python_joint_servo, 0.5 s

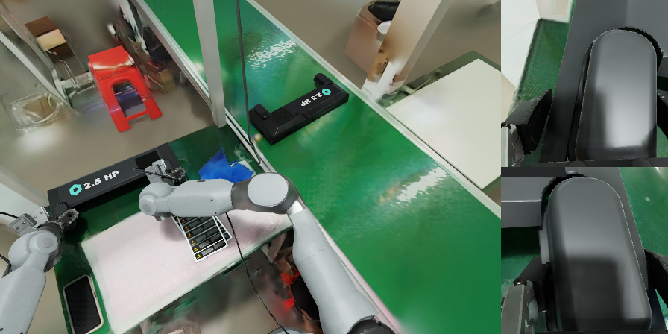R joints -147 -84 96 61 140 -10 66, 763 -63 42, 66 -31 -69, -22 -95 21, 68. L joints -34 -47 83 -65 -128 22 -26, 783 344 42, 68 2 -74, 16 -98 12, 74. Camera 132 -33 939, 46 -28 -84, -52 -85 0
right.servo_j([-2.563, -1.457, 1.668, 1.061, 2.441, -0.180, 1.153])
right.gripper.move(0.068)
left.servo_j([-0.596, -0.814, 1.446, -1.143, -2.241, 0.389, -0.460])
left.gripper.move(0.074)

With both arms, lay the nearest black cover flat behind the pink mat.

right.servo_j([-2.599, -1.451, 1.677, 1.053, 2.401, -0.174, 1.136])
right.gripper.move(0.028)
left.servo_j([-0.571, -0.825, 1.451, -1.140, -2.237, 0.357, -0.466])
left.gripper.move(0.035)
